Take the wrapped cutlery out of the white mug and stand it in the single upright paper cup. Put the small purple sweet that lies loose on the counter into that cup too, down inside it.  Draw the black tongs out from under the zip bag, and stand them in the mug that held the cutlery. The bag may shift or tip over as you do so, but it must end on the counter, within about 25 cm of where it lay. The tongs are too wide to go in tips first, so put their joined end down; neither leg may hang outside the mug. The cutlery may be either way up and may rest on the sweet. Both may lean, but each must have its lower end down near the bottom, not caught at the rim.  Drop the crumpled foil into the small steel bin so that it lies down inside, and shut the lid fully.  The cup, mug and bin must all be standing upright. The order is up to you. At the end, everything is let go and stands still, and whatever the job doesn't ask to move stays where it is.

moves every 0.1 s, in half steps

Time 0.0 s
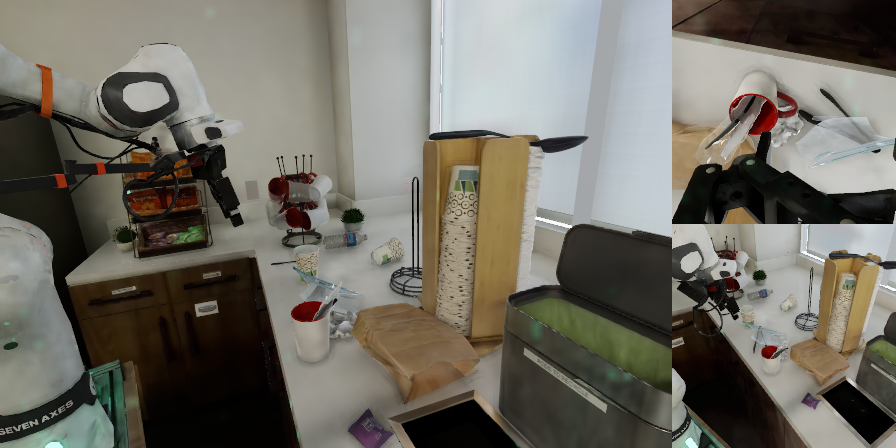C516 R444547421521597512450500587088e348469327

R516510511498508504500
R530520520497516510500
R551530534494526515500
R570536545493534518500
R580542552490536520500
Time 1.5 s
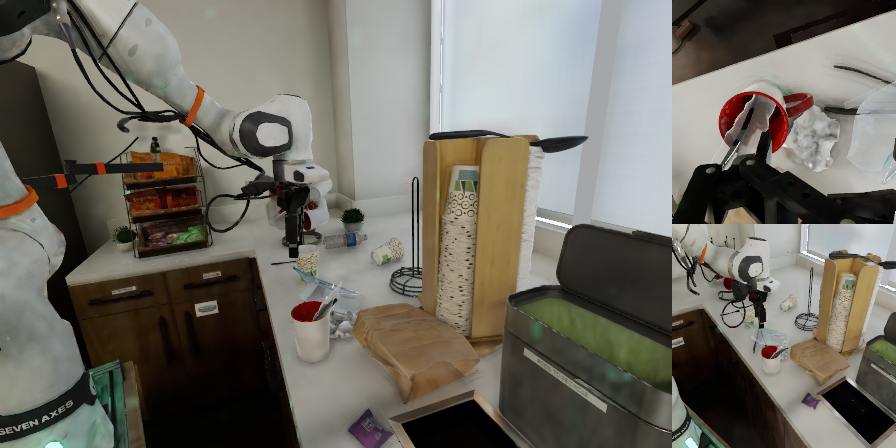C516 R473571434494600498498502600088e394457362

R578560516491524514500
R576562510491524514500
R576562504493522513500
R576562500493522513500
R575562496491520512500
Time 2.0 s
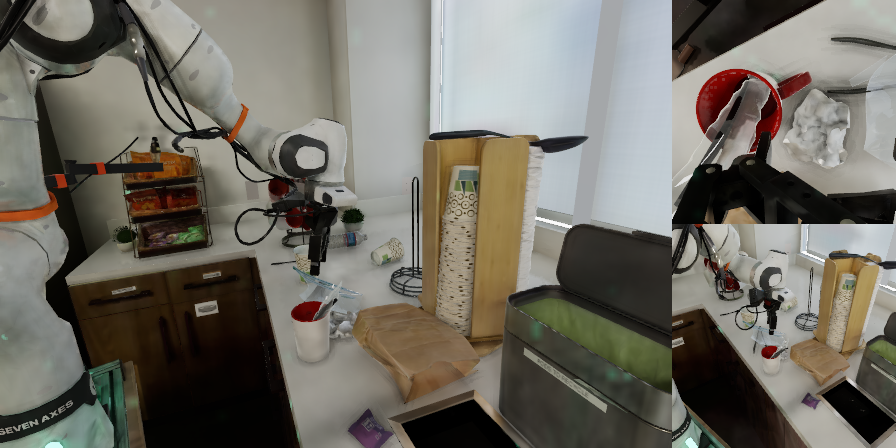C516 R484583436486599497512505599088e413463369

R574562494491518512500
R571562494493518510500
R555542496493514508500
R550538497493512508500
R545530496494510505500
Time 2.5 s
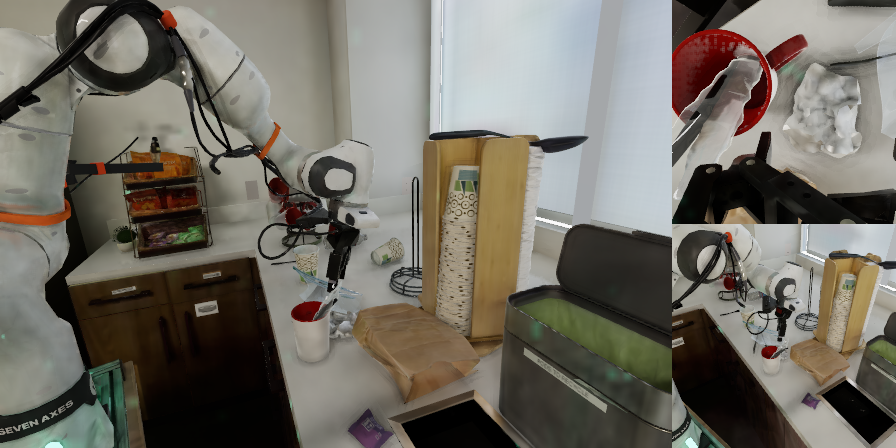C516 R495596435479598497522508597088e427471373

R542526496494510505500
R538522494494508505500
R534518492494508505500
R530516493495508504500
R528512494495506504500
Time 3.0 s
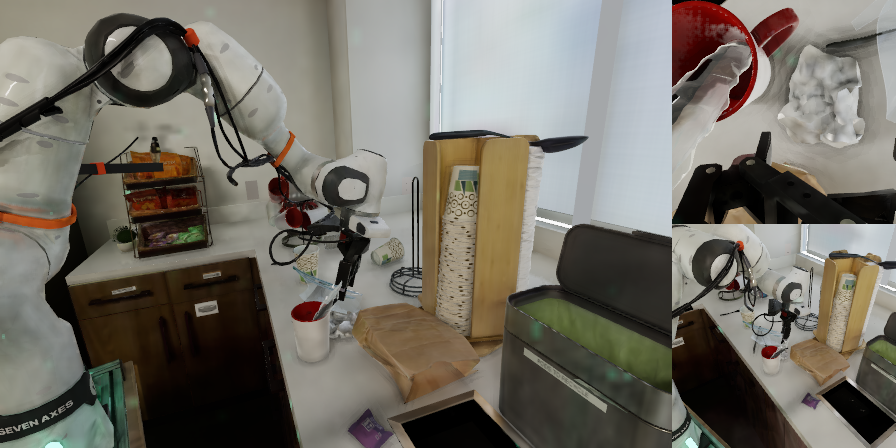C516 R500601435477597497526509596088e432475375

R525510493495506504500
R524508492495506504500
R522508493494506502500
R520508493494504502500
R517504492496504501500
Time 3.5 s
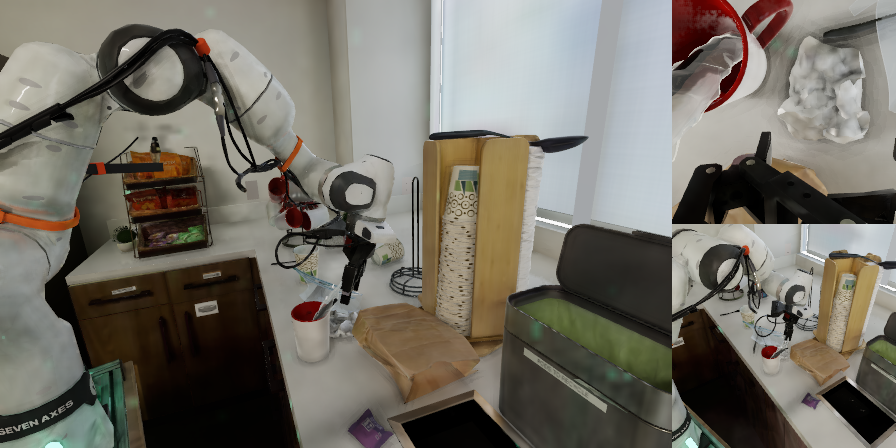C516 R502603435475597497528510595088e435477376

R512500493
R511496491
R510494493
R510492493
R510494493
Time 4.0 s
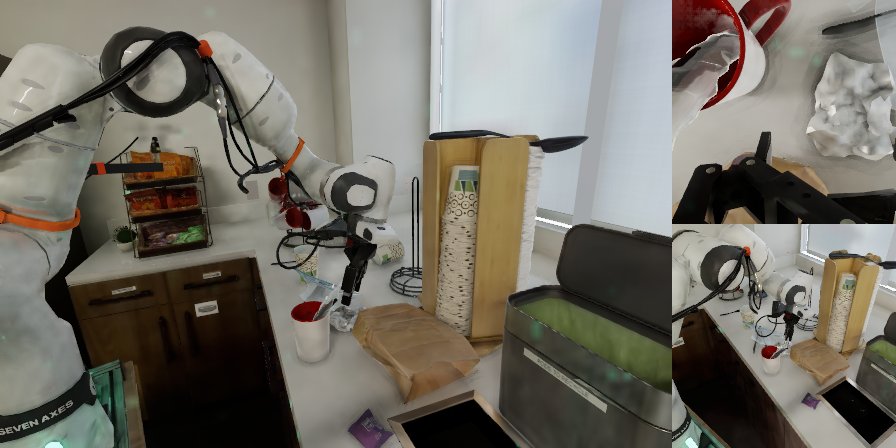C516 R503604435475597496529511595088e436478376

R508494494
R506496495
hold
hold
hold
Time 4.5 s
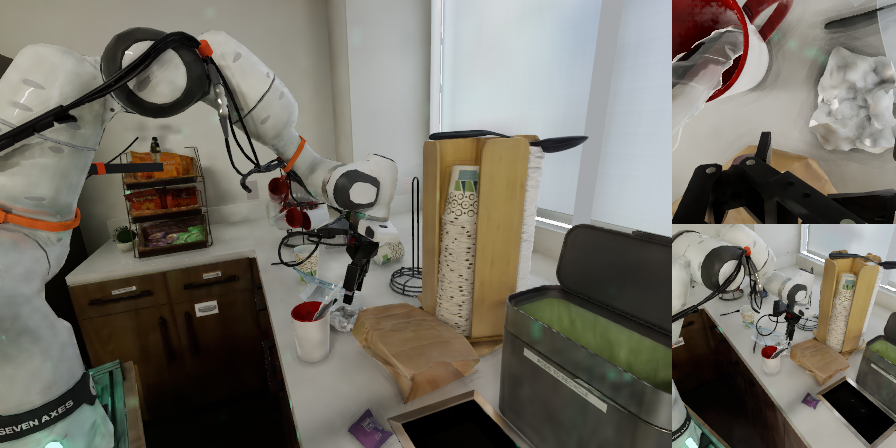C516 R504603434475597495529512595088e436478376

hold
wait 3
R493508510506502491500
R486516521514504482500
R478528534521506469500
R462534539526508462500
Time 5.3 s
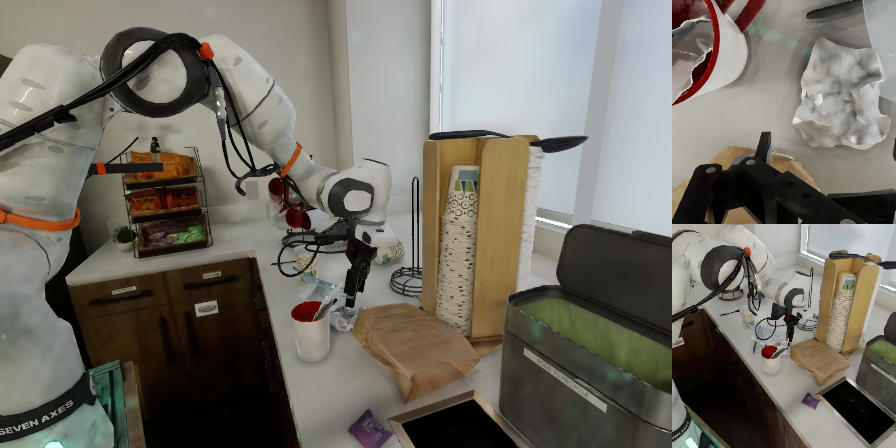C516 R505607438484599501531504595088e435478377

R454534532523508467500
R454532522518508474500
R464532510512506483500
R477532503510504490500
R486520495505502494500
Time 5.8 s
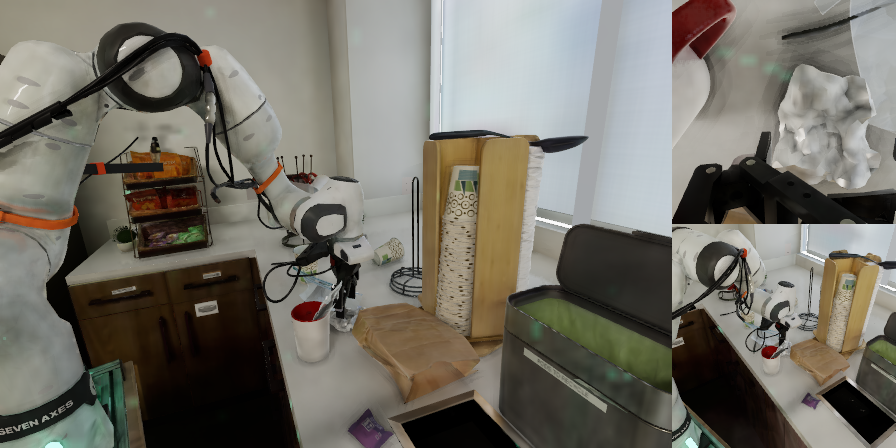C516 R500615443496599510533492594088e433476378

R493522498505502496500
R496524501505502496500
R497528502
R498526501
R498524501
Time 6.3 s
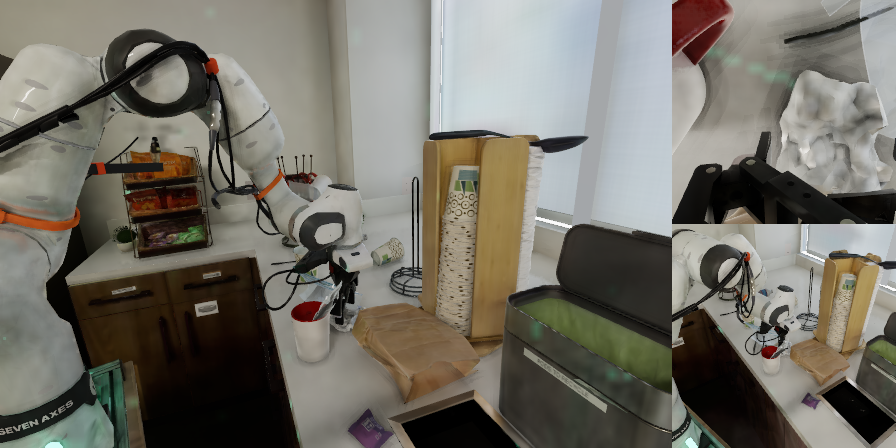C516 R499619443496599511534491594088e435478378

R498522501
R500520503
R500520503
R501514502
R502508503
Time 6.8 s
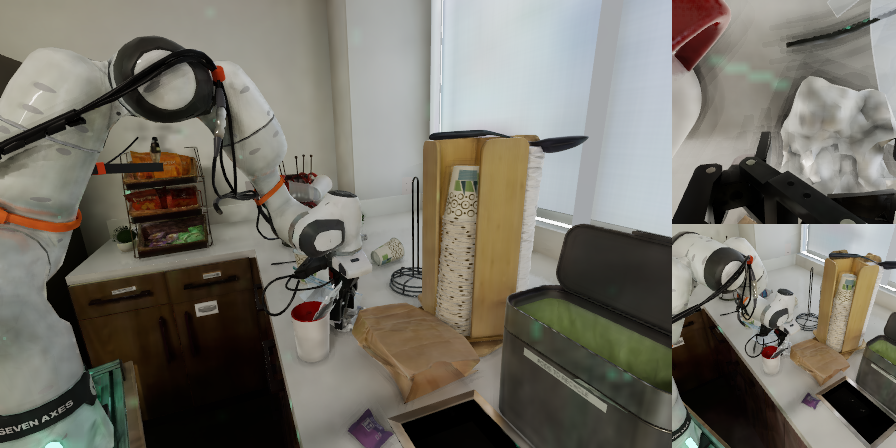C516 R499623443496599511534491594088e436480379

R504502502502502496471
R504500502502502496471
R504500502502502496460
R504500502502502496460
R501502502502502496460
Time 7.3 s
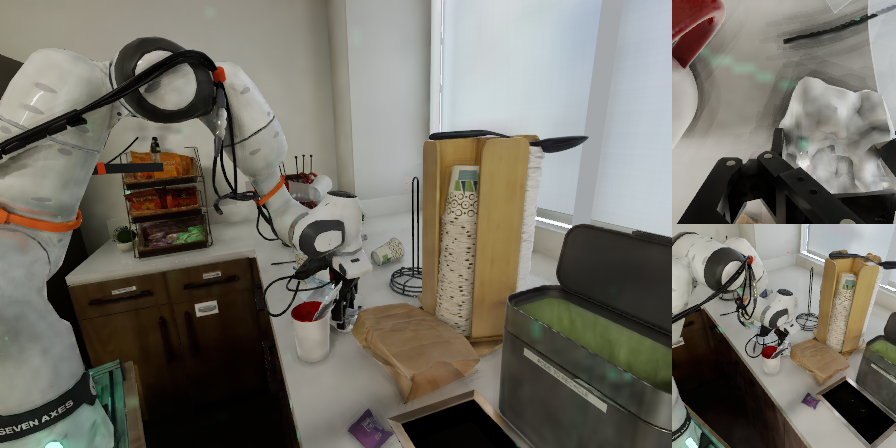C516 R499623443497599511534491594071e436480379

R497502500500500497460
R496502498500500500460
R495502496
R494502495
R495502496
R495502496
R495500496
R495500496
R495500496
R495500496
R495500496
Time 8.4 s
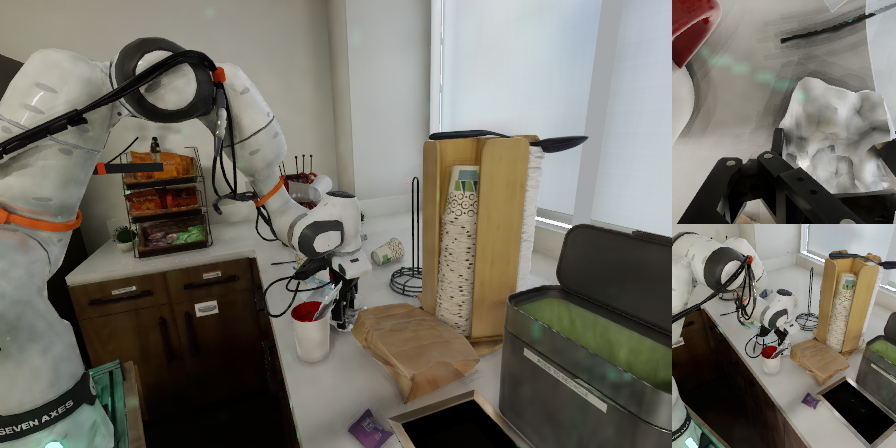C516 R500623444498599511534490593071e436480380

R495500496
R498500497
hold
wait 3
R500478497
R501456494
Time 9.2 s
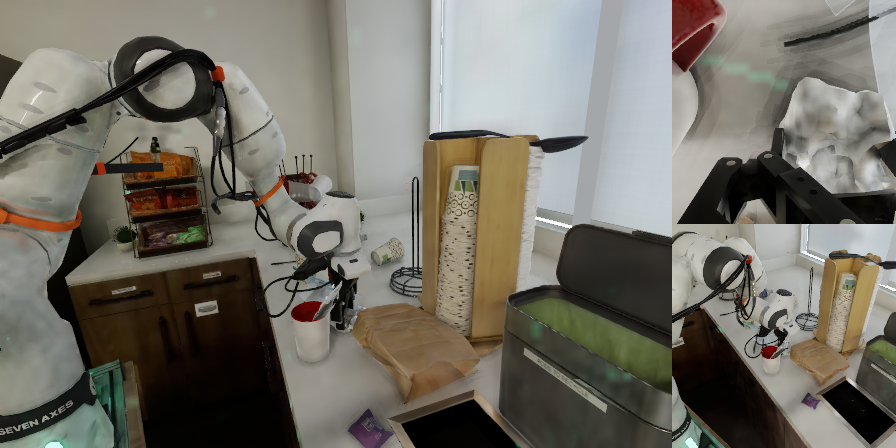C516 R499623443498599511535490593071e435479379

R503426490
R506400491
R506380491
R504374492
R501376489
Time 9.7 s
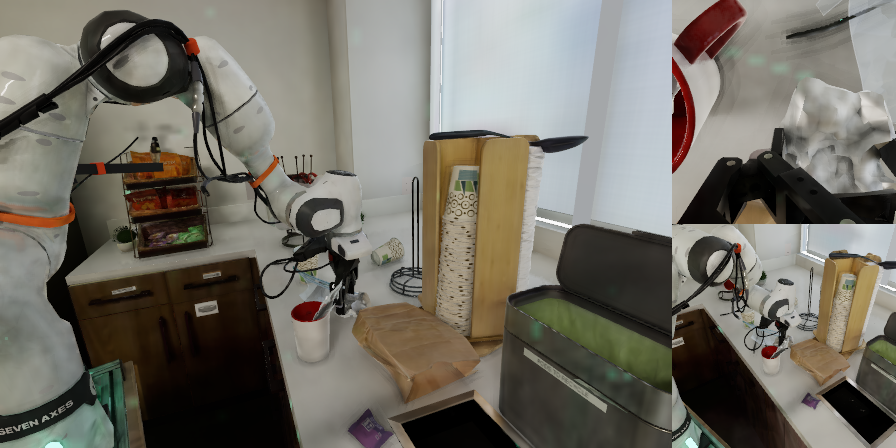C516 R500609441497599511536491593071e429473376

R500380487503498498490
R509388478502502496490
R517394469504506495490
R529406455505512494490
R539418445505516494490
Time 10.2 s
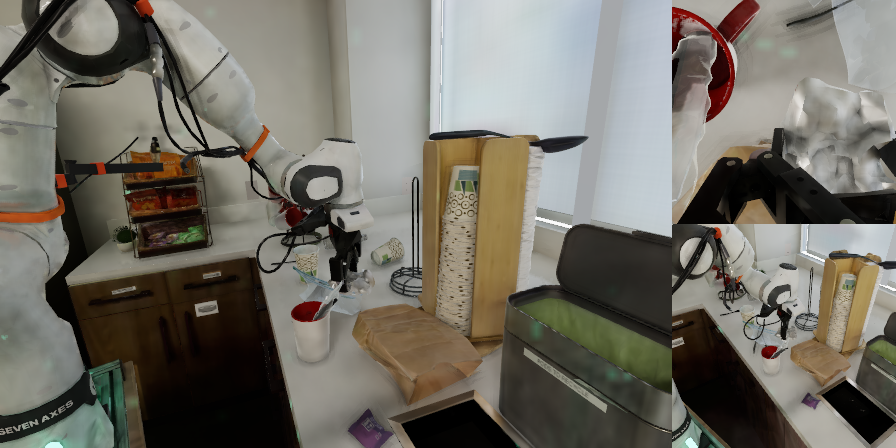C516 R503592436500599513540488591071e420466370

R547428436506518491490
R552436433506520491490
R552438433506520491490
R554438436507522490490
R555438437507522490490
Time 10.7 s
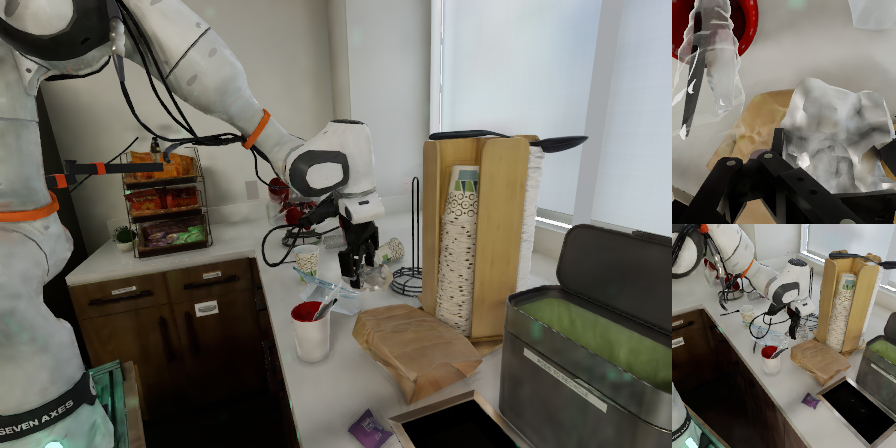C516 R512584422506599515552484584071e416463365

R555438437507522490490
R558438438506524488490
R558438438506524488490
R559438439507526487490
R561438441507526487490
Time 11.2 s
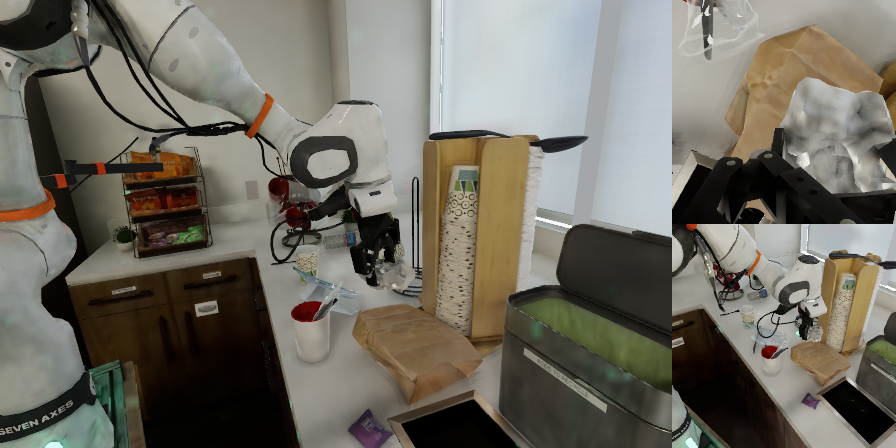C516 R522576409513598517563479575071e413461361

R562438440507526487490
R563438441507526487490
R566436442507526487490
R569434442507528487490
R571434441507528487490
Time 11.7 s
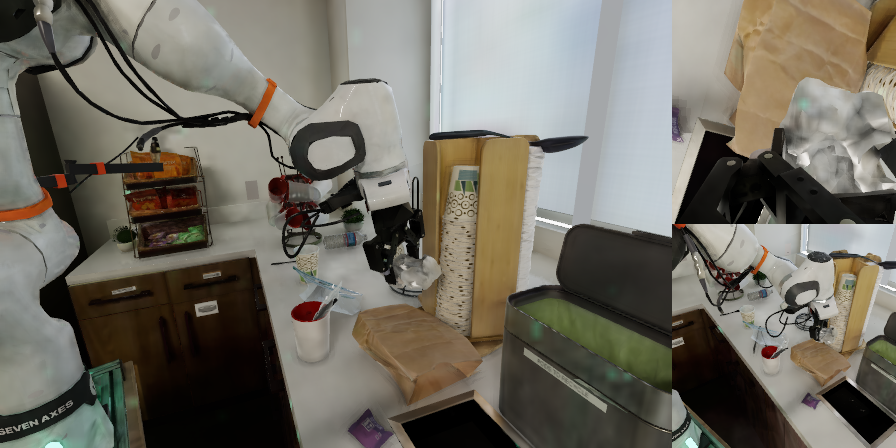C516 R530569397520596518572473564071e411460358

R572434443507528487490
R572436443506526488490
R572436443506526488490
R573436441506526488490
R575436440507526487490
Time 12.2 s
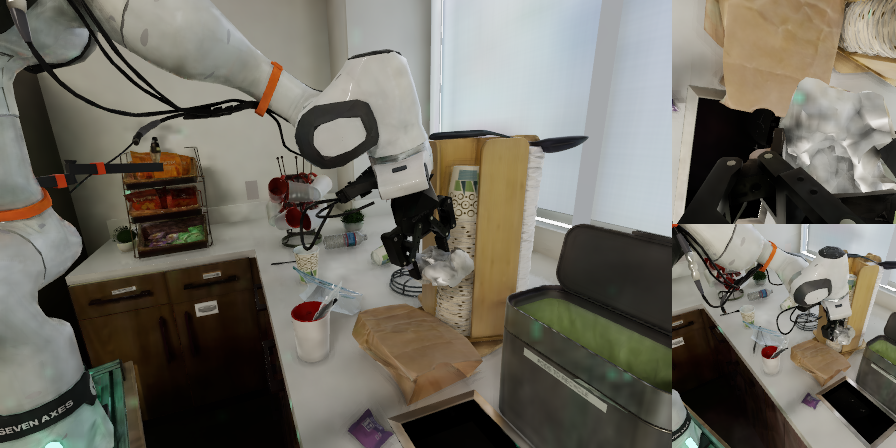C516 R541560383529594517580467550071e411460356

R578440440506524488490
R582444442506524488490
R589454445506522491490
R594462445506520491490
R603472447504516492490
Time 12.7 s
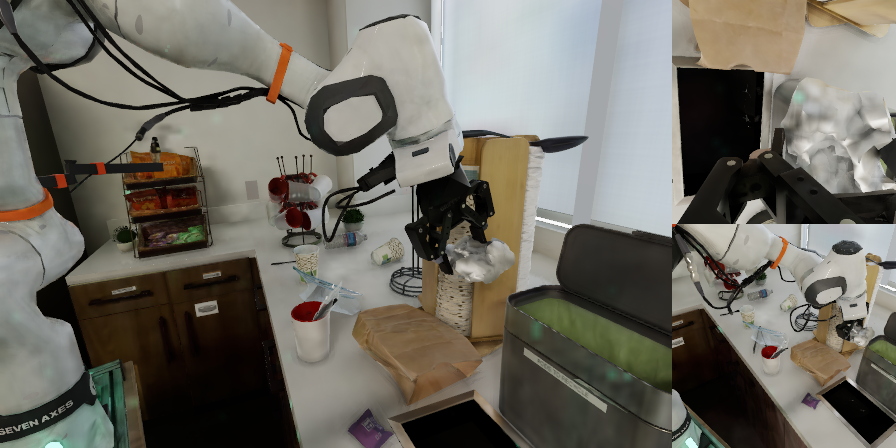C516 R551553370536592516584461537071e414461354

R607478449502514493490
R612484452504510495490
R614490455502508496490
R616496457
R616500457
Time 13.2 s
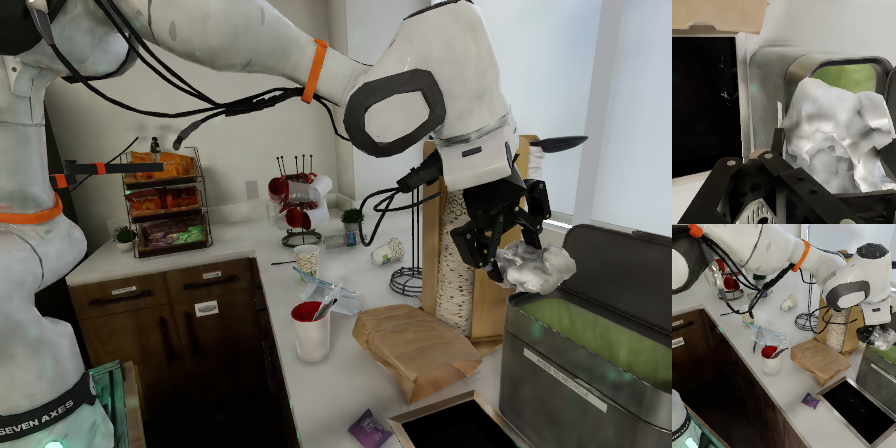C516 R566553360539591514586459530071e425466353

R615504460
R616506461
R610518466
R601526473
R579522485
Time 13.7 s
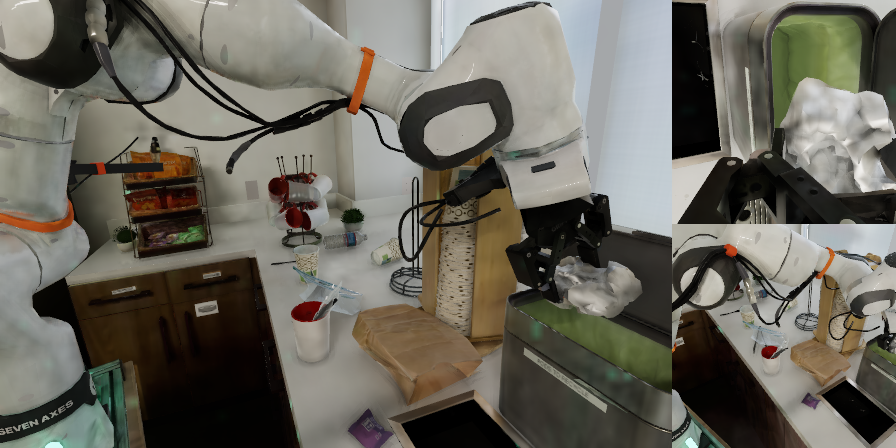C516 R579556353539591514586459530071e437474352

R564524494
R550522500
R542520503
R537512502
R534508502
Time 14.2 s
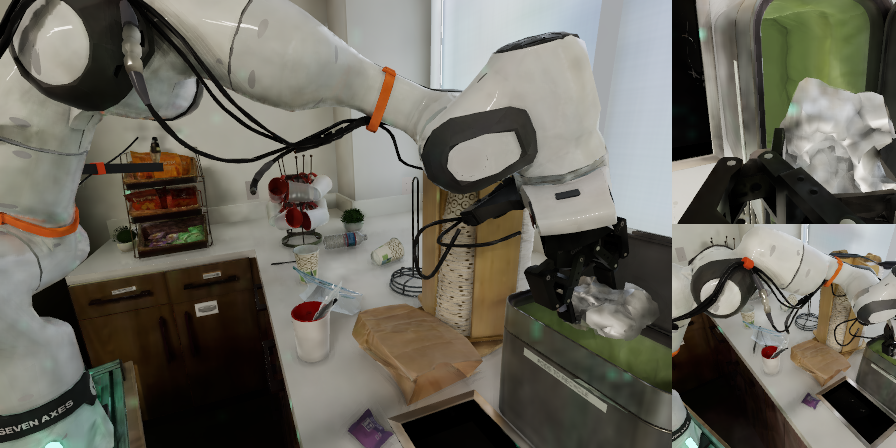C516 R585564352538592514586460530071e444480352

R531506501
R530506503501496494490
R530506503501496494490
R531506504501496494490
R531506504501496494490
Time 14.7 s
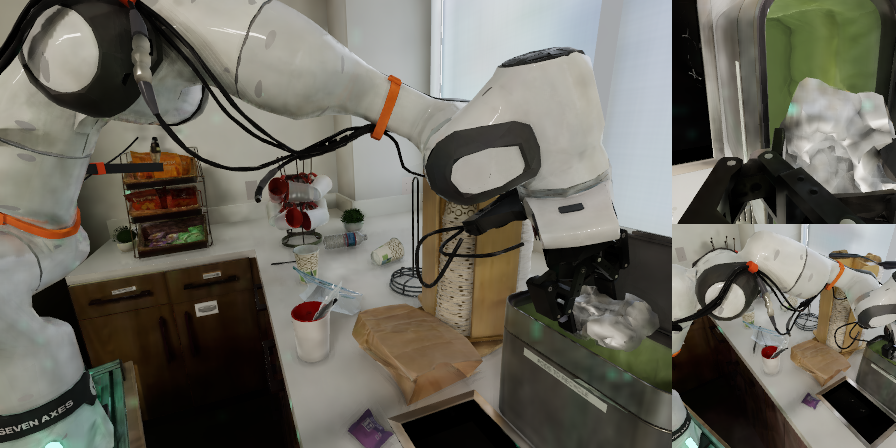C516 R585567352537592514587460531071e445482352

R531502504501496494490
R531496504501498494490
R528494504501498494490
R526492505501498494490
R525492503501498494490
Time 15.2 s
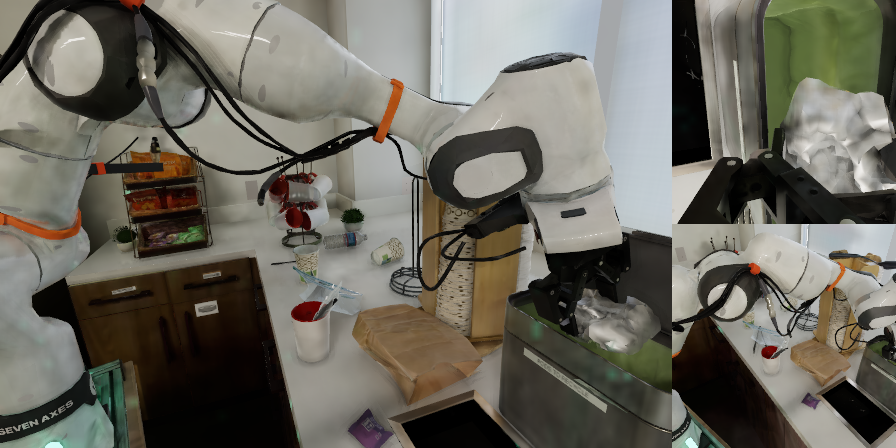C516 R586569352537592514587460531071e446482352

R525492503501498494490
R522492503
R517494502
R510496503
R504496502
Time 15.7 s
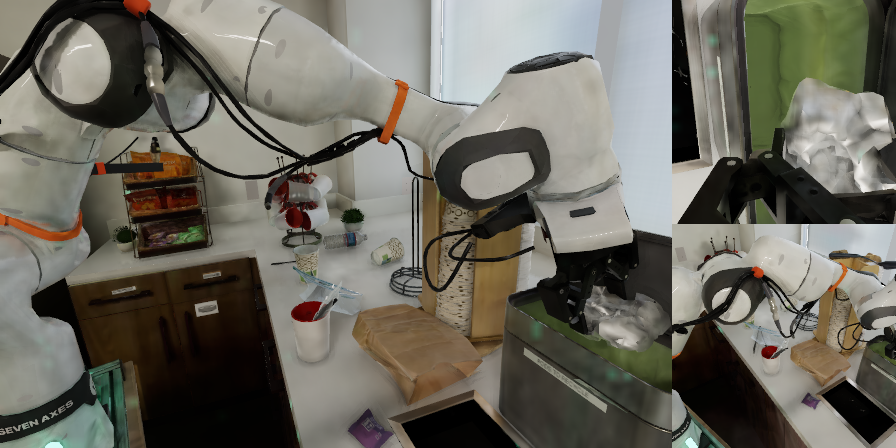C516 R589568352539591515585458531071e447484352

hold
hold
hold
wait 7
R497500500498500501517
R497500500498500501517
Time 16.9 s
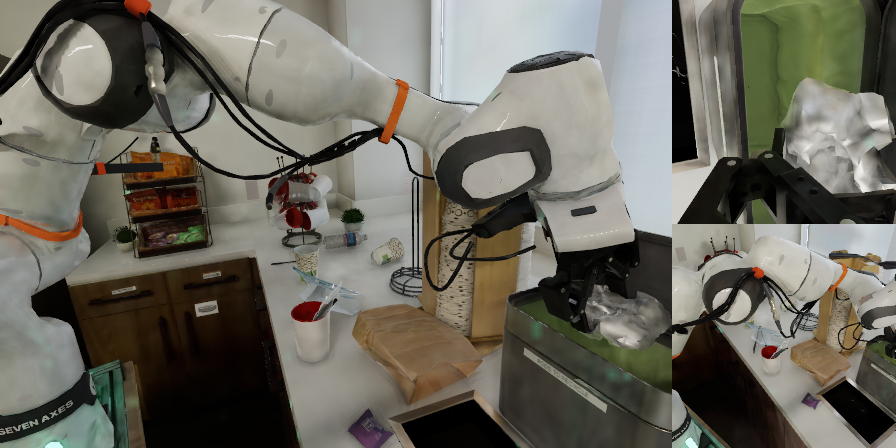C516 R589568352539591515585458531074e447484352

R497500500498500501517
R497500500498500501511
R504482502500500497477
R510464503501500494476
R521440504503500490479
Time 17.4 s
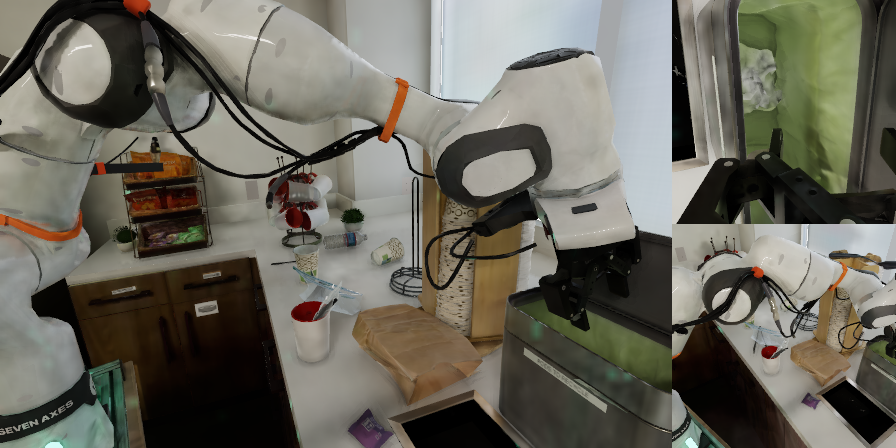C516 R590566352540590515585457531069e447484351

R528420507505500486490
R532412508506500485500
R532410508508498484500
R532412508508498484500
R533414507508498484500
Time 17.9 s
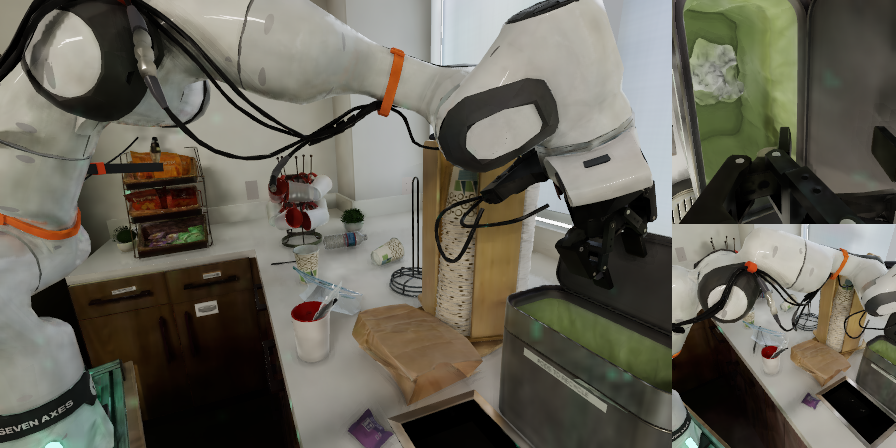C516 R595551354549586518580448530063e446483351

R544426512506500488500
R556438517506500491500
R561466521505500494482
R563492520503500498482
R555510516503502500486
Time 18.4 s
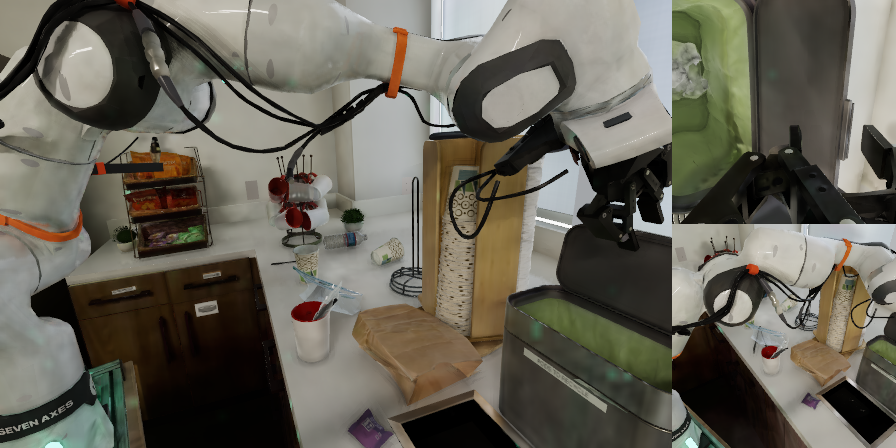C516 R602541356553582520576443531047e448485351

R546522510
R536524508
R528524507
R522518506
R518516507
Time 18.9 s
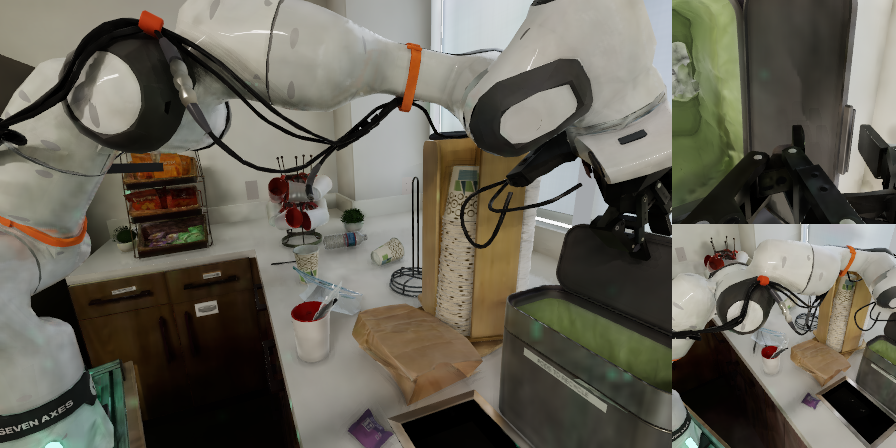C516 R606545357553582520576443531046e453491351

R518516507
R515518506
R515516506
R514512505
R514506505
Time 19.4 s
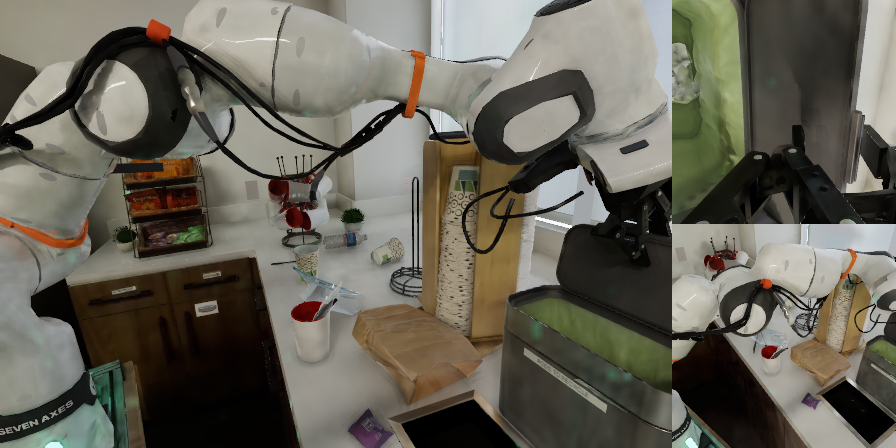C516 R607547358553583520577444531046e454492351

R512502503
R511502504
R510502503
R507504502
R503502500
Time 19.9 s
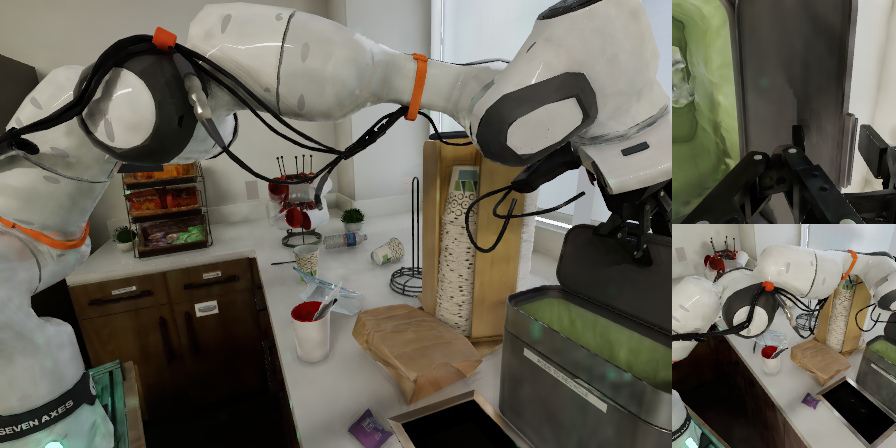C516 R609547358553582520577443529046e455494351

hold
hold
R498500497
R498500497
hold
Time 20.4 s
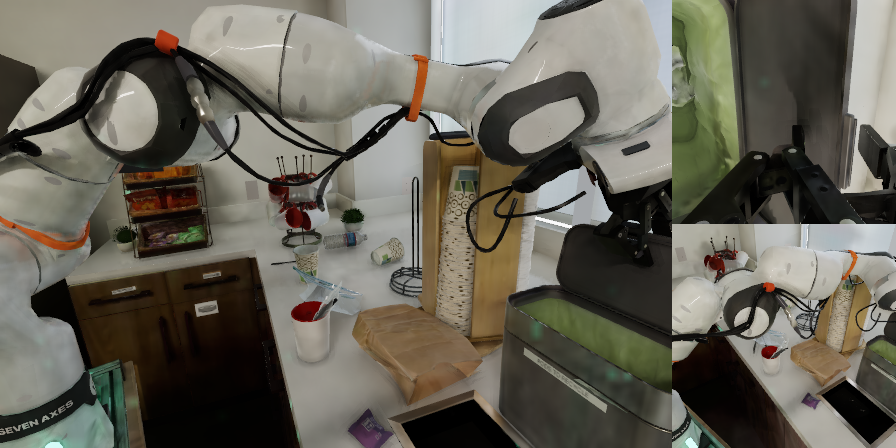C516 R609547358553582520577443529046e455494351

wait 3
R481500492
R465502484
R446502479
R432500477
R413500476
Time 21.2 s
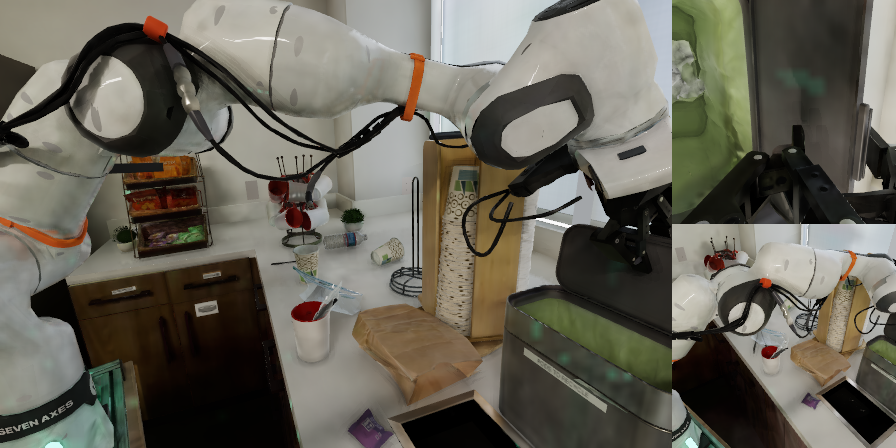C516 R605548355553583518578444528046e452490351

R399504474
R389514474
R383522476
R390536481
R399548487
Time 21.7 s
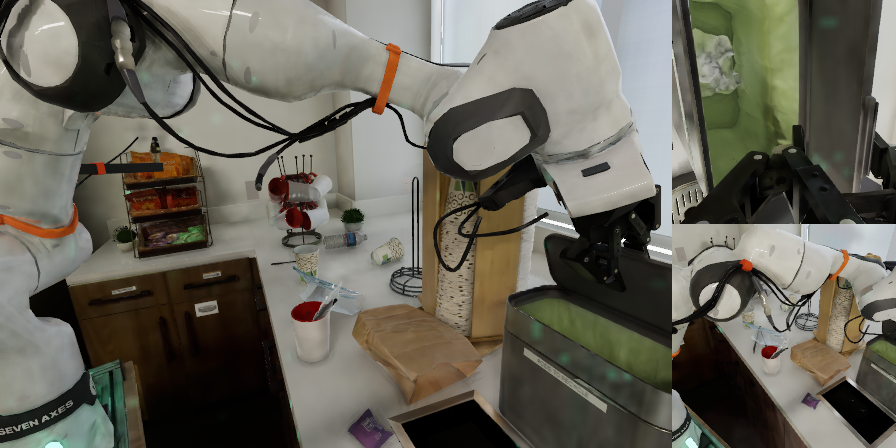C516 R594551349552583518578445528046e443480350

R413554491
R425556494
R428544492504498495500
R427532487502498493500
R421512485
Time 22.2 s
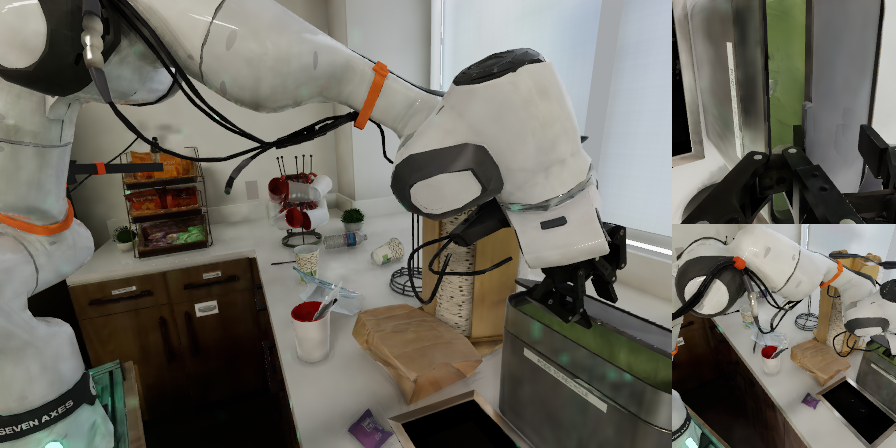C516 R582563347552583520578445528046e438475348

R419494486
R427482490
R433476498
R440476503
R445480504
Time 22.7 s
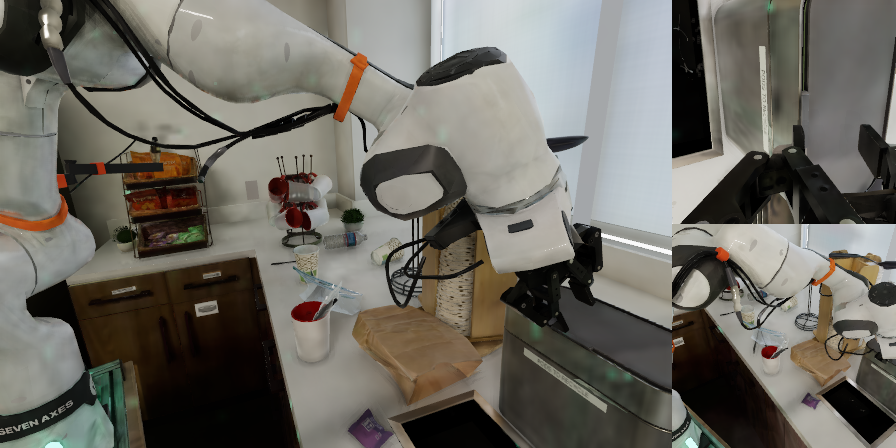C516 R574562346552583520578444528046e432470348

R450484503
R456486501
R458486502
R460486500
R463486501
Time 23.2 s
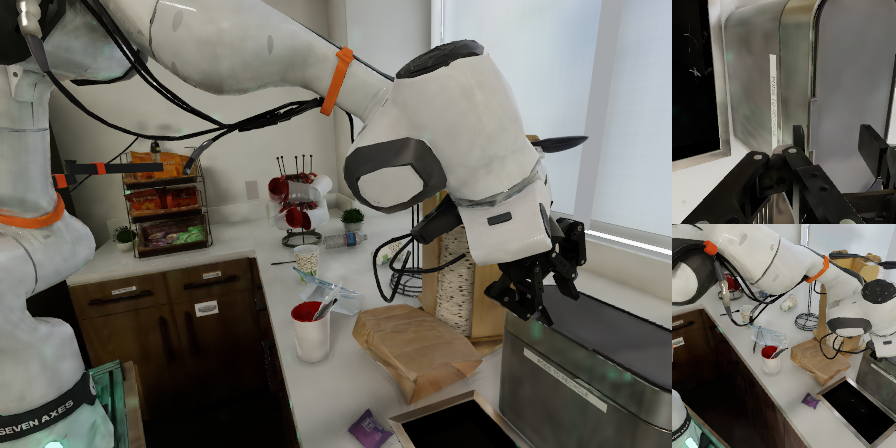C516 R570560346552583520578444528046e428468348

R467488500
R472490499
R476492498
R479494499
R482494499
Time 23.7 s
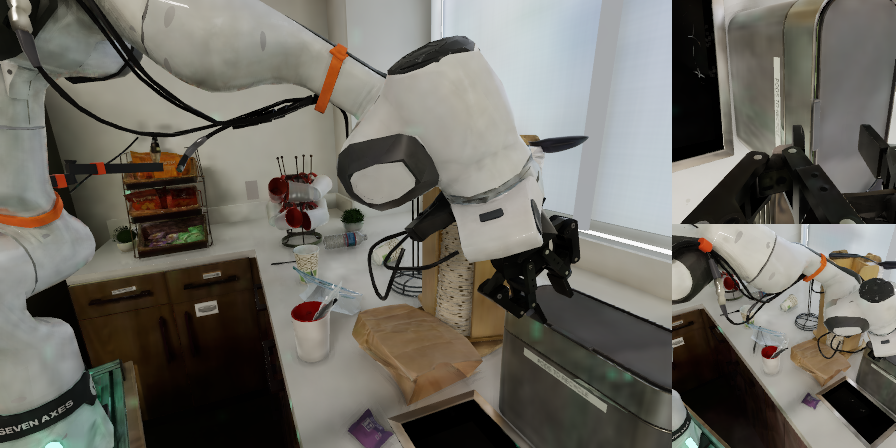C516 R568559346552583520578444528046e426467349

R482494499
R483496498
R486496498
R492496499
hold
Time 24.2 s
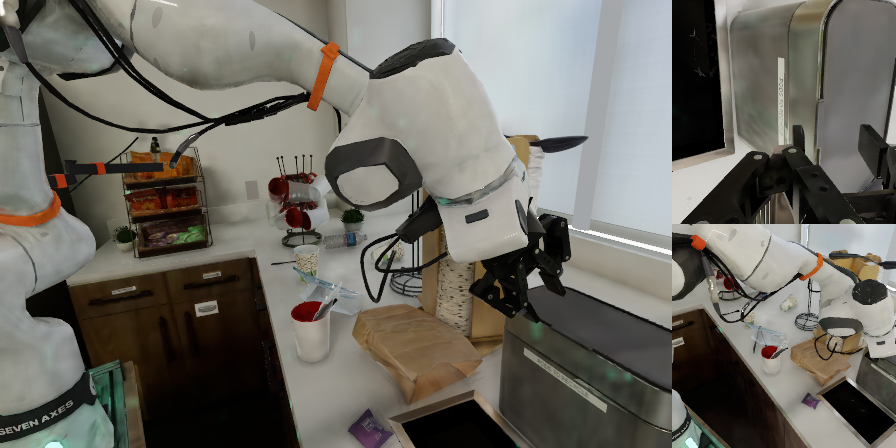C516 R566559346554582520577443529046e424465349

hold
R504502499
R504504499
R504504499
R504504499
R506502501
R506502501
R506502501
R506502501
R490516503498498504509
R472530506496494508509
R450546510493492513506
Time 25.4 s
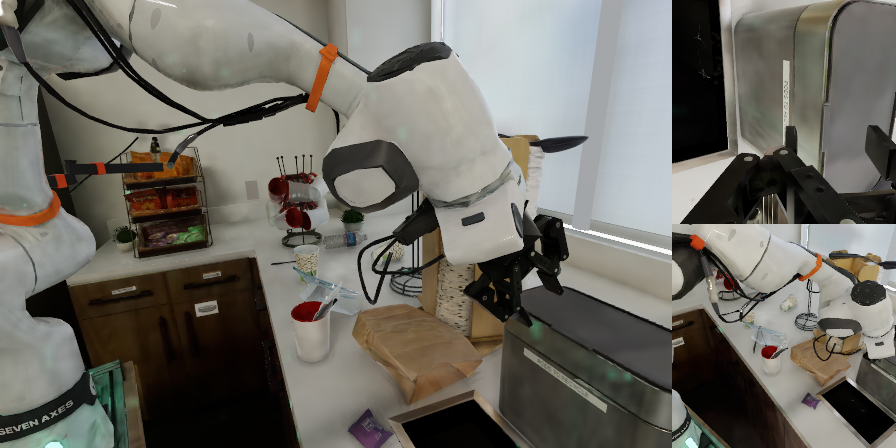C516 R565560346553582520577443529055e424465349

R434556513491490517500
R424560516489488519500
R417558516489488519500
R411552515489488519500
R408548515489486519500
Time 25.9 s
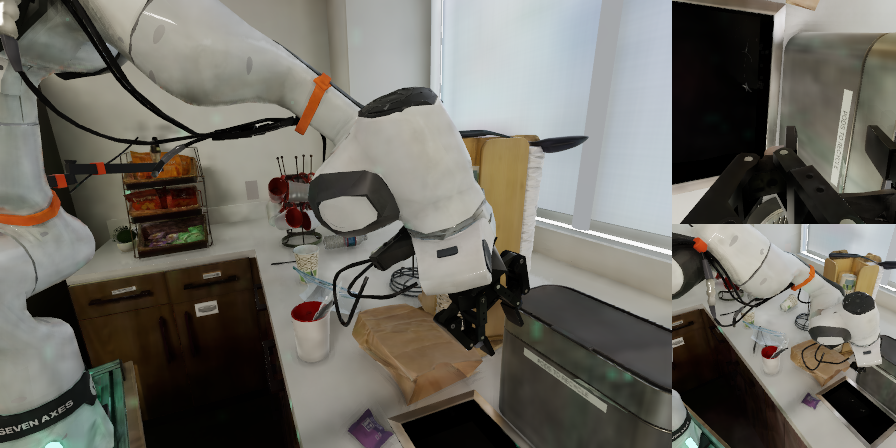C516 R554573350543588519580453538055e423465349

R407546513489486519500
R406546512489488519500
R406546512489488519500
R406548512489488519500
R406546509489488519500
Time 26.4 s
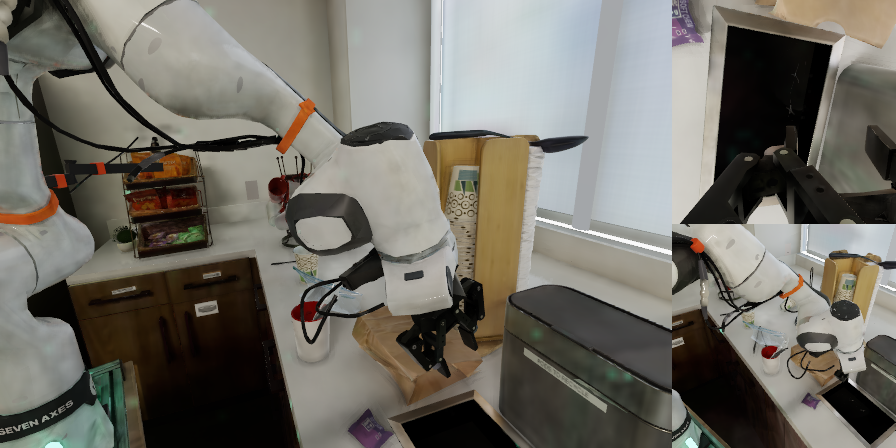C516 R542584352534593517581462546055e421464350

R408546508489488519500
R409546506487490520500
R410546508487490520500
R410546508489492519500
R413544508489492519500
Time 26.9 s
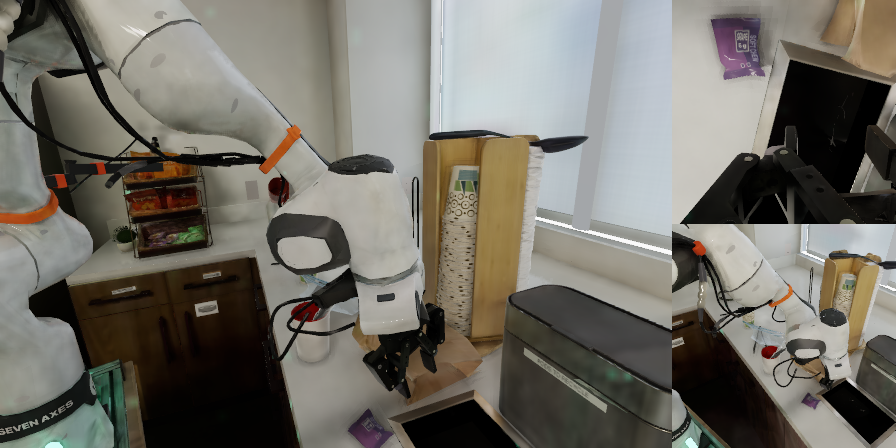C516 R526596356521597514579475555055e420464351

R434528503491496514500
R442522499491496512500
R449520499493496510500
R450520498492496509500
R455516497492498509500
